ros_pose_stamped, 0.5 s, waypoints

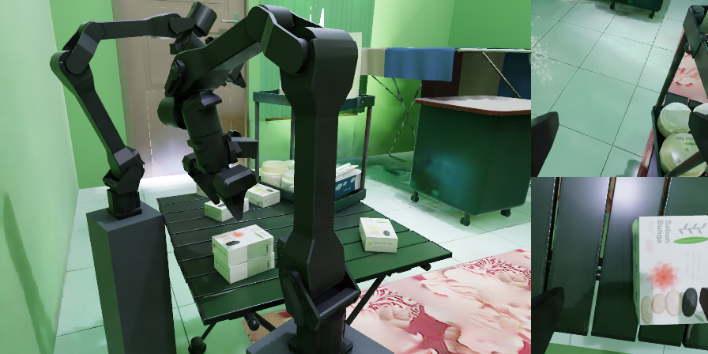R 48 -46 113, 22 -6 -97, -19 -98 1, 86. L 353 311 297, 80 0 -60, 1 -100 1, 85. Camera -328 -551 373, 65 69 -31, 73 -69 0
right_pose: {position: {x: 0.0484, y: -0.0461, z: 0.1130}, orientation: {x: 0.989, y: -0.096, z: 0.113, w: 0.018}}
right_gripper: {position: 0.0860}
left_pose: {position: {x: 0.3534, y: 0.3114, z: 0.2969}, orientation: {x: 0.894, y: 0.007, z: 0.448, w: 0.001}}
left_gripper: {position: 0.0849}

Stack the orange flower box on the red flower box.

right_pose: {position: {x: 0.1627, y: 0.1102, z: 0.0927}, orientation: {x: 0.997, y: 0.024, z: 0.075, w: -0.002}}
left_pose: {position: {x: 0.3535, y: 0.3114, z: 0.2970}, orientation: {x: 0.894, y: 0.007, z: 0.448, w: 0.002}}
